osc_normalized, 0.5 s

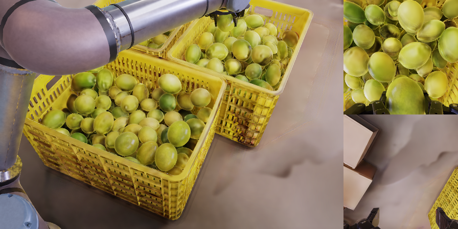R 378 -451 421, 47 1 -88, -1 100 0, 88. L 731 52 300, 26 -21 -94, 6 98 -20, 55. Camera -121 9 828, 63 16 -76, 26 -97 1

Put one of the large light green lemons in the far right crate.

[0.000, 0.000, 0.000, 0.000, 0.000, 0.000, -1.00, 0.039, -0.031, -0.160, 0.004, -0.001, 0.001, -0.79]
